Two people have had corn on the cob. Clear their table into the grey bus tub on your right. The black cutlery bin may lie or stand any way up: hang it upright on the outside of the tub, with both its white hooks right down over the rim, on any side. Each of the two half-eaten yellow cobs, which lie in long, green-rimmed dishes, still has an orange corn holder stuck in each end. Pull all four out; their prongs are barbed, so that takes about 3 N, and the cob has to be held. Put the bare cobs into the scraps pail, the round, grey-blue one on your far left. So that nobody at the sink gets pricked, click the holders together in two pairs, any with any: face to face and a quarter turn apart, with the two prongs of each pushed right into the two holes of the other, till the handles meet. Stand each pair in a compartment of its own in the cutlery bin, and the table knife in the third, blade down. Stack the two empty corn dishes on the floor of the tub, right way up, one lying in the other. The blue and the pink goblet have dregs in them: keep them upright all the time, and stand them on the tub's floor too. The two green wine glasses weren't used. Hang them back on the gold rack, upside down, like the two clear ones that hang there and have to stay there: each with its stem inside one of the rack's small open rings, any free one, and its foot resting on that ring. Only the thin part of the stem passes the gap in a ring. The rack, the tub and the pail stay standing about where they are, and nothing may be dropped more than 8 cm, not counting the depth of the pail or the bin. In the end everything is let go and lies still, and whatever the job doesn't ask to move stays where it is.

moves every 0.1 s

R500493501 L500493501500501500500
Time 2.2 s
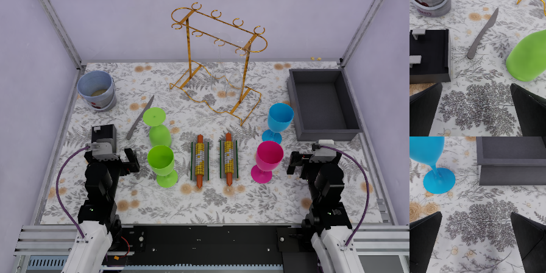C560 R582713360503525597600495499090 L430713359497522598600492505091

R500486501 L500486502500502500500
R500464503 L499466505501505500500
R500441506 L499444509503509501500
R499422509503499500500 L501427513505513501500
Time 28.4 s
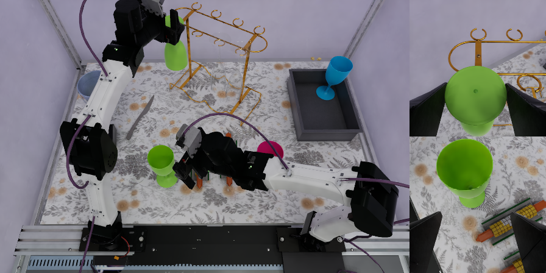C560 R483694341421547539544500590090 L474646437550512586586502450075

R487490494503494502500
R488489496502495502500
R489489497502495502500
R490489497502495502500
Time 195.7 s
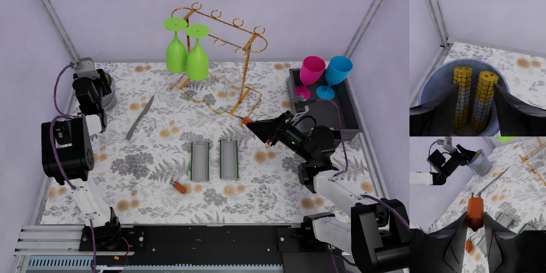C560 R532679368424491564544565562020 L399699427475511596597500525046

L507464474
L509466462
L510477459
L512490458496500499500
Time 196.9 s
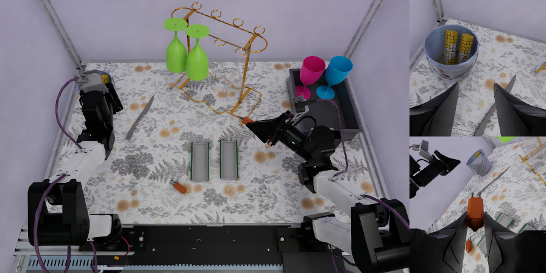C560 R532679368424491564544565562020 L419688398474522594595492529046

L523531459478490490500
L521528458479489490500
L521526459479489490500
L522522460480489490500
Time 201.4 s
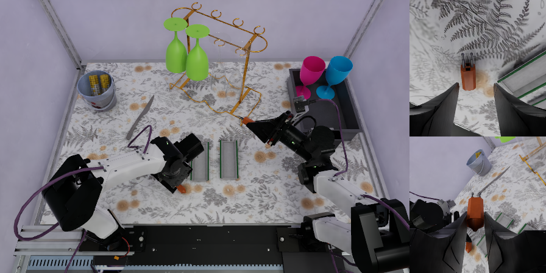C560 R532679368424491564544565562020 L478727338488597522563490577046

L501498501
L502498502
L502498502
L502498502
L502498502
L502498502
L502498502
L502498502
L502498502
L502498502
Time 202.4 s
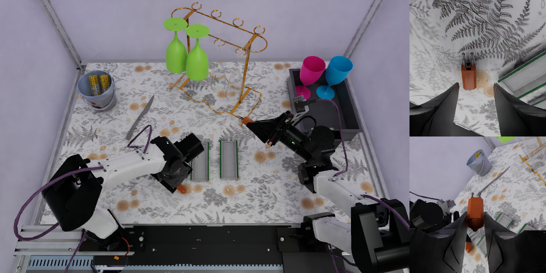C560 R532679368424491564544565562020 L478727338488597522563491577046

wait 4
L501501500
L501502499
L501505498499499501491
L501508497498498502491
L500511496497498503493
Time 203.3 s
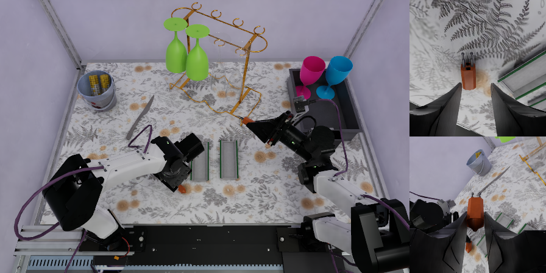C560 R532679368424491564544565562020 L478727338488597522563491577038

L499514495497498503500
L498513496497497503500
L498513496497497504500
L498514496496497504500
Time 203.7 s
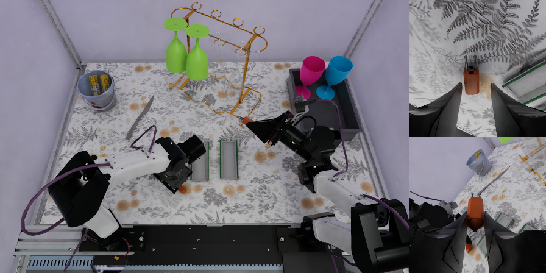C560 R532679368424491564544565562020 L478731337484597518563496577037

L497515496496497504500
L498511497497497503500
L499508498498497502500
L499506498499497501463
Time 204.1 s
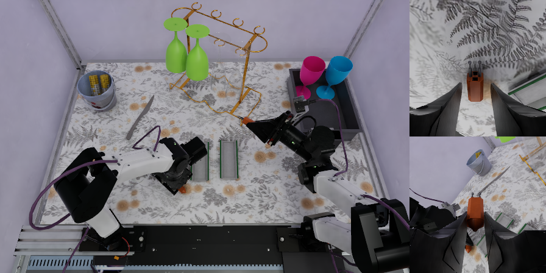C560 R532679368424491564544565562020 L477733337481597516563500577030

L500505499500497501463
L500504499500497500478
L500504499500498500482
L500504499500498500482
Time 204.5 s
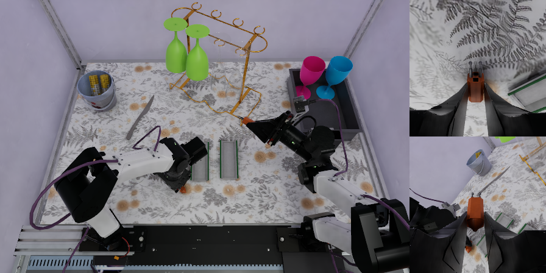C560 R532679368424491564544565562020 L477733337481597516563500578020

L500504498500498501482
L499504498
L499504498
L498504498
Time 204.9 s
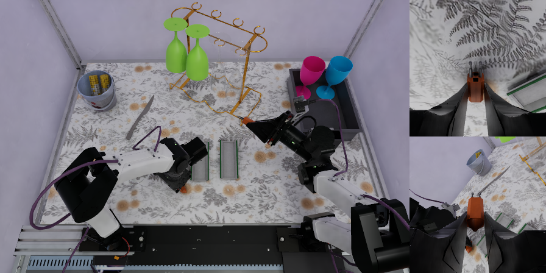C560 R532679368424491564544565562020 L477733337481597516562499579020

L498504498
L498499498
L498494498
L498481499
L498469499499501502490
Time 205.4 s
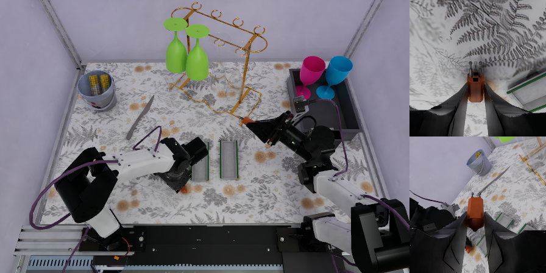C560 R532679368424491564544565562020 L478732337481597516561499579020

L497463502501506503490
L494463502502511505490
L489470503504518509490
L487473506506524511490
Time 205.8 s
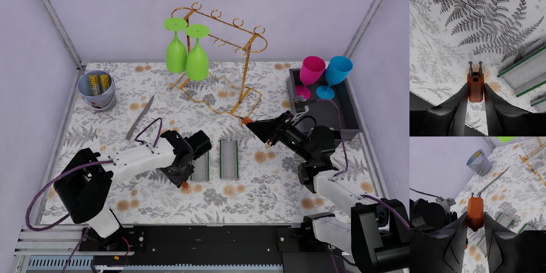C560 R532679368424491564544565562020 L479724338480596518567500574020

L487476510507527512490
L487477512508529513490
L489476514509530513490
L489475515510531513490
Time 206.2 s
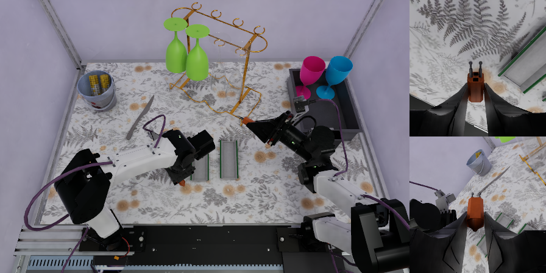C560 R532679368424491564544565562020 L478722340476593528583504556020

L490474516510531513490
L491473518511530512490
L493473520512530511490
L495473521512530510490
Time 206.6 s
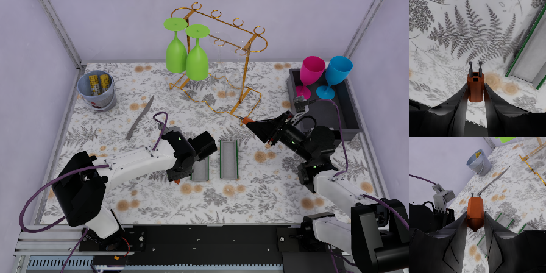C560 R532679368424491564544565562020 L476718342475589538594513532020

L496473522513531510490
L496474522513531511490
L495476521513530511490
L493478520512530512490
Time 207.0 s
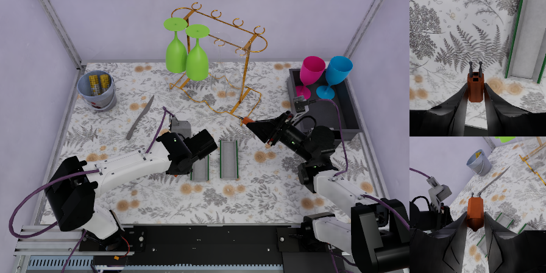C560 R532679368424491564544565562020 L476713347481584551598518507020

L492480519512530513490
L493480519512530513490
L494479520512529512490
L495478520513529512490
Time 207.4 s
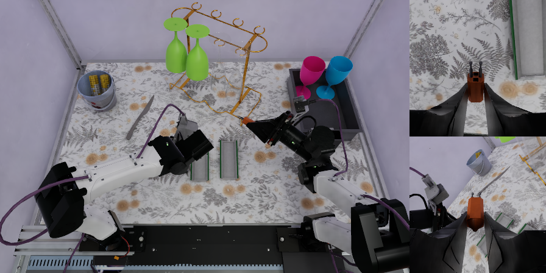C560 R532679368424491564544565562020 L475710350488579560594528482020

L496478520513529511490
L496478520513529511490
L497477521513529511490
L498477522513529511490
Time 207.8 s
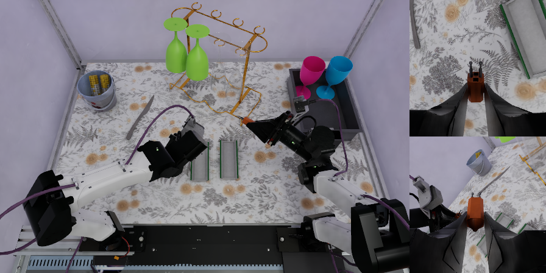C560 R532679368424491564544565562020 L474706353498573568583539460020

L499478521513529510490
L500479520512529510490
L501478519512530509490
L502477519512530509490
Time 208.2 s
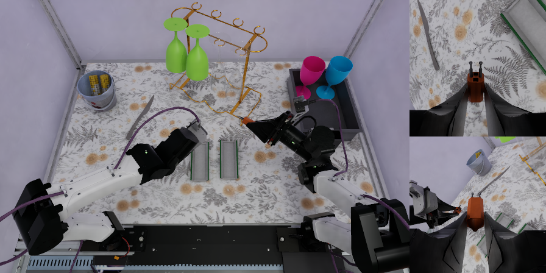C560 R532679368424491564544565562020 L472703357509569572566550444020

L503477519512530508490
L504477518512531508490
L505478518512531508490
L505478517512531508490
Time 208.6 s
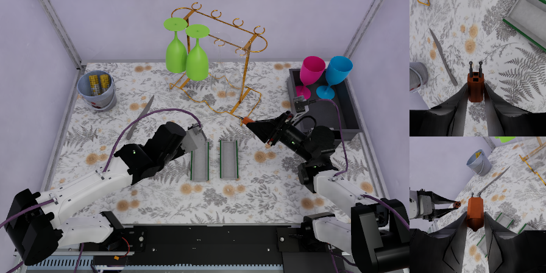C560 R532679368424491564544565562020 L471700361521567571545558432020

R495501499 L506477516512532508490
R491502499 L506477516513532508490
R479503497 L506476515513532508490
R468505496 L507476515514533508490
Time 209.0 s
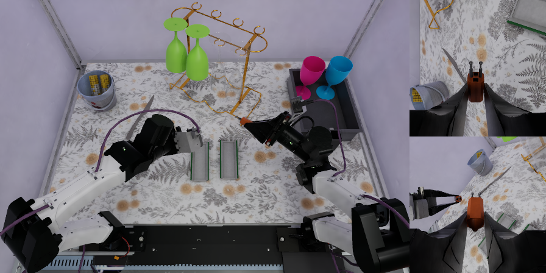C560 R529680367423491563543566562020 L470697364532566568521565427020

R460507496 L507476514514533508490
R459507500501503500490 L508474514514534507490
R461504503503505500490 L509471514515534507490
R461499504505506501490 L510468513515534506490
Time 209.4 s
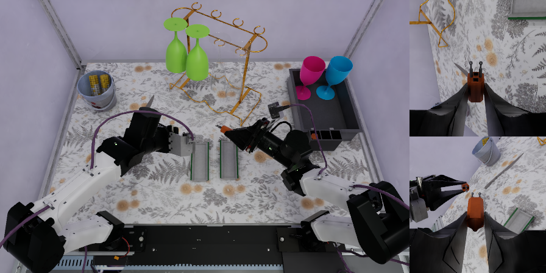C560 R514685363420495560542568560020 L469695368543566561496569428020

R461494504506506502490 L511467513515534506490
R460492504507506502490 L510470512514533507490
R462492504507506502490 L509477508511528506490
R466493504506506502490 L509481504509522504490
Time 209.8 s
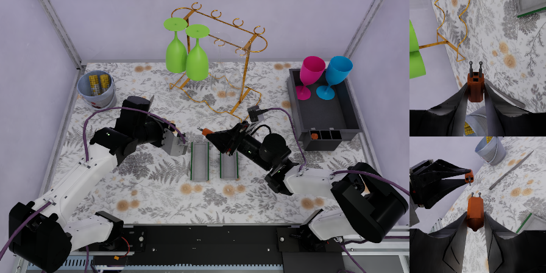C560 R501687362421494561542567561020 L469691372553566554474573437020

R474492504506505502490 L509483501508517502490
R479492504506505502490 L508484501507512500490
R482491504505504502490 L506484502506509499490
R483492502505503502490 L504484503505506498490
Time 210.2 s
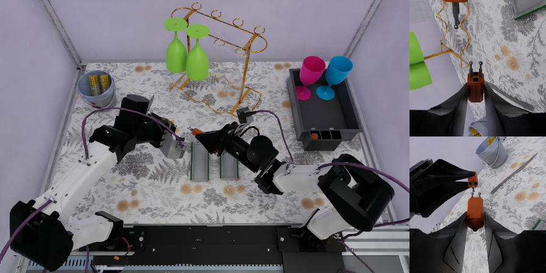C560 R494687362423493563544566561020 L470691371556566550467573440020

R484493501504502502490 L503484503505505498490
R487494500504502501490 L503484503505504498490
R488495500504502501490 L503486502505503498490
R489494499504501501490 L502490501503502498490
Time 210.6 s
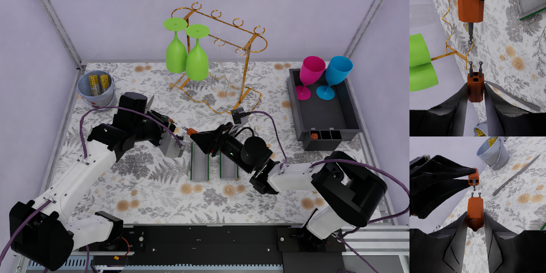C560 R490687362423492564544566561020 L471688372558564550466575443020

R488495499504501501490 L501494500
R488496499504501501490 L500494501
R490495499504501501490 L500495501
R493495499504501501490 L500495501
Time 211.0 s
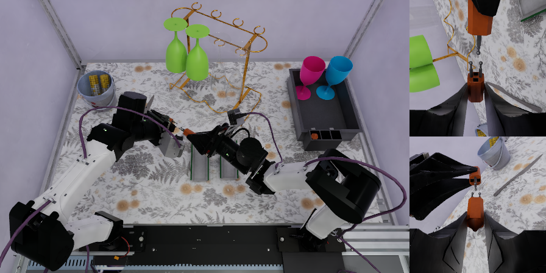C560 R488687362424492564544566561020 L471687372559564550466575444020

R496493500503501501490 L500497500
R497493499503500501490 L500498501
R496494499503500501490
R497494498503500501490
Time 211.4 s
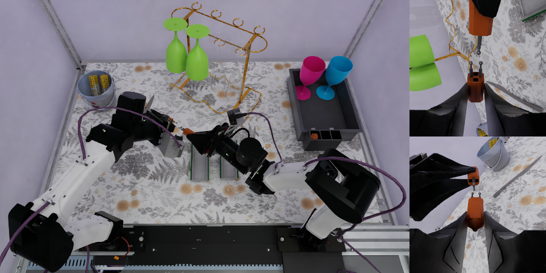C560 R488687362424491564544566561020 L471687372559563550466576445020

R497494499503500501490
R498496499
hold
hold
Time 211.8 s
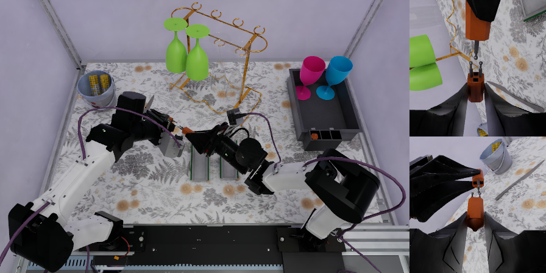C560 R487685362424489564544565563020 L471686372559563551466576445020

hold
hold
hold
L499502500
L499502500
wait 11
L500501498
L501500497
L503499494500499501490
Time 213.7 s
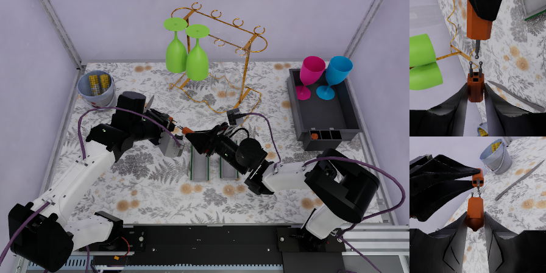C560 R487685362424489564544564563020 L471686373559563551466577445020

L506498492
L505498492
L507497491
L506497491500501500490
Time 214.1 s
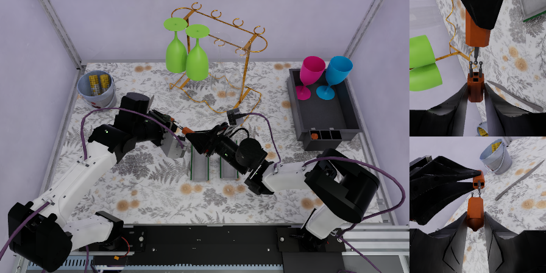C560 R487685362424489564544564563020 L472687372558564551466576445020

L507496491
L507496491
L506496492500502499490
L504496493
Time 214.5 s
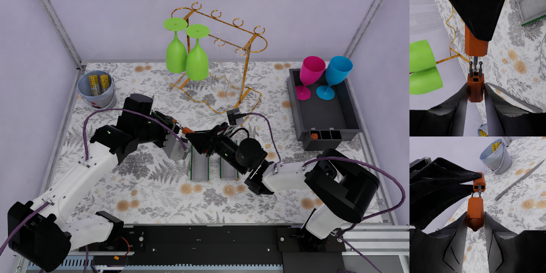C560 R487685362424489564544564563020 L474687371558564551465576445020

L502496494
L502496494
L502496494
L502496494
L502496494
L502499495
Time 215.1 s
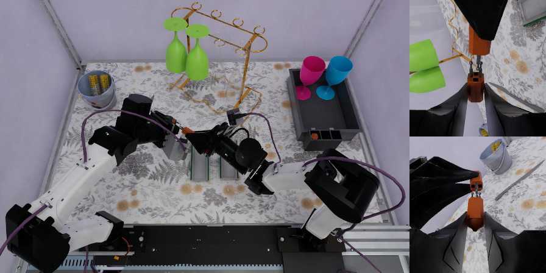C560 R487685362424489564544564563020 L474685370559563551465577446020

L502501496
L501502498
L501502499
hold
